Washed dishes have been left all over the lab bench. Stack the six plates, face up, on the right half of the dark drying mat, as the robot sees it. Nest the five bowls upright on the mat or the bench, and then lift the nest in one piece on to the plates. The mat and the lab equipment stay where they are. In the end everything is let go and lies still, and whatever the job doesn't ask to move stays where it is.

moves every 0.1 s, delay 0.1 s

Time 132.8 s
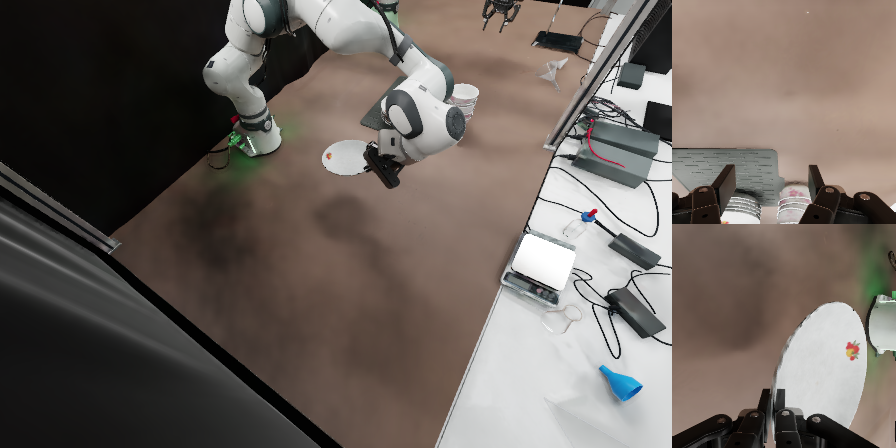C556 R512679421452577542445436554007e464578464 L657674605467580450584500446064e591559690

R521487544504515498493
R524488549504517497493
R521490540504514497493
R521490541503514497493
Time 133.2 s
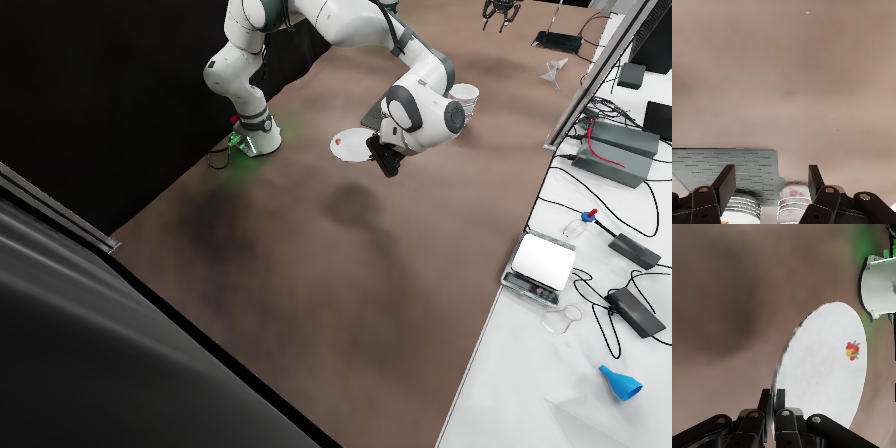C556 R517678433457576549453435560007e463576466 L657674605467580450584500446064e591559690

R523490543503515497493
R526489547503517497493
R522489540503513497493
R522488541503513497493
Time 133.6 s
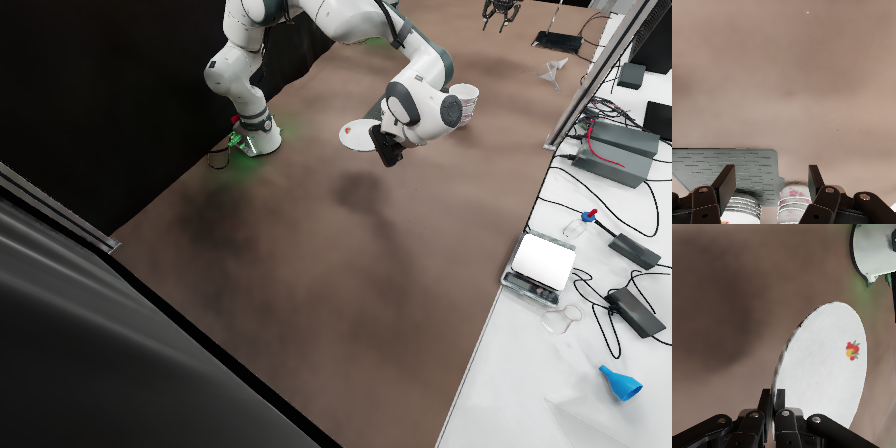C556 R523679443463576554461435566007e462574469 L657674605467580450584500446064e591559690

R524488542504515496493
R526488545504516496493
R522488539504514496493
R520487535503512497493
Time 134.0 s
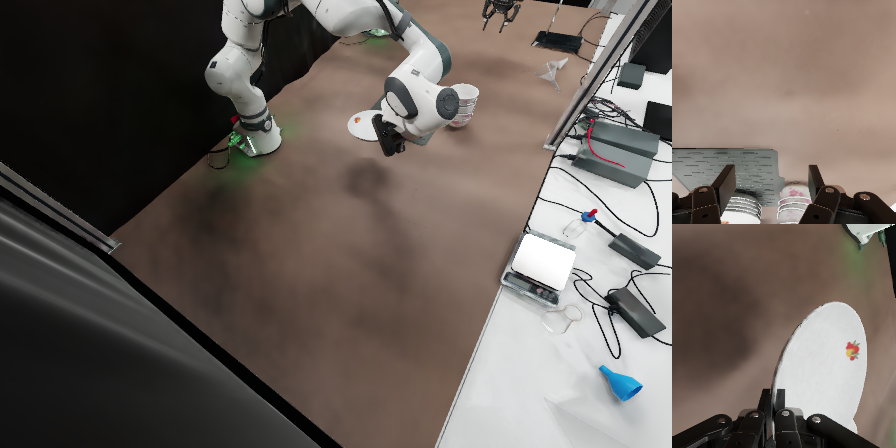C556 R528679454470576558470435570007e461571472 L657674605467580450584500446064e591559690

R519486531503511497493
R519486528503511496493
R518486525504510496493
R516487522504508496493
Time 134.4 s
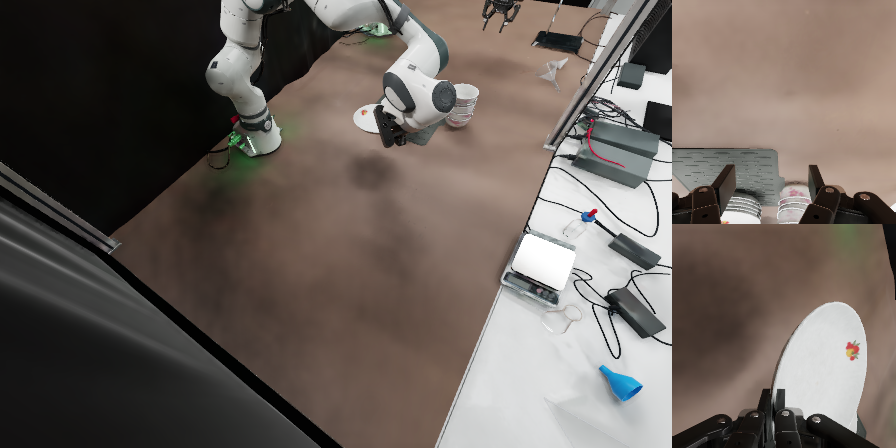C556 R532679462475576560476435572007e459569475 L657674605467580450584500446064e591559690

R514487518504507496493
R514487516503507496493
R514486515503506496493
R514486515503506496493
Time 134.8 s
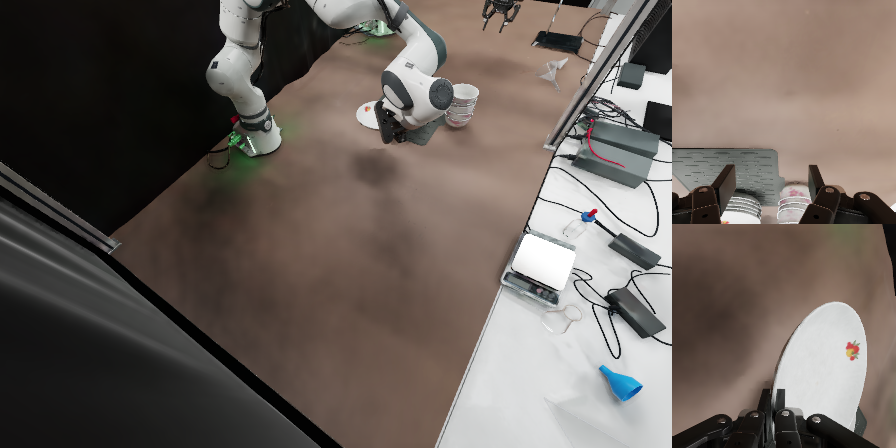C556 R533679466478576561480435573007e459568476 L657674605467580450584500446064e591559690

R515485516504506496493
R514485513504505496493
R512486510504505496493
R511486508504504496493
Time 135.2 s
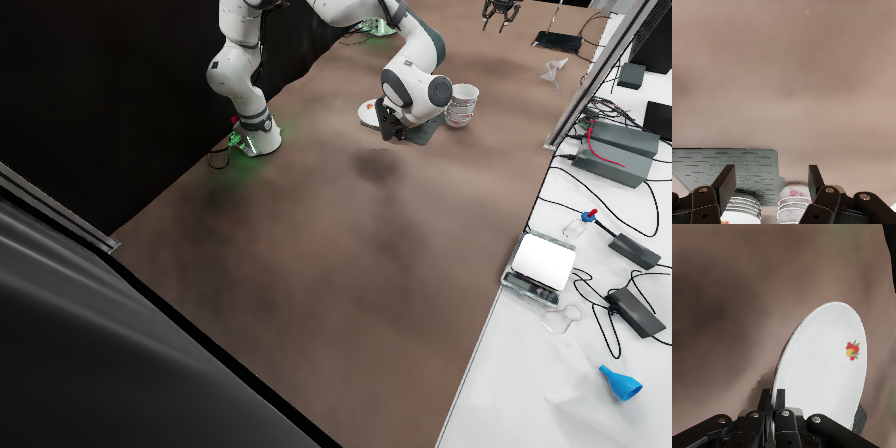C556 R534679468479576562481435574007e458567477 L657674605467580450584500446064e591559690

R511486506503504496493
R511486506503503496493
R511486506503503496493
R509487505503502496493
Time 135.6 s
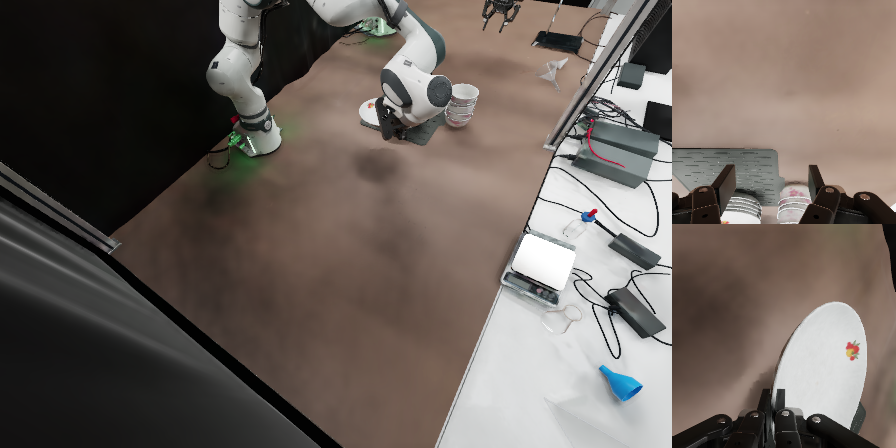C556 R535678469481576563482435574007e458567477 L657674605467580450584500446064e591559690

R505491503502501497493
R502495501
hold
R498502499
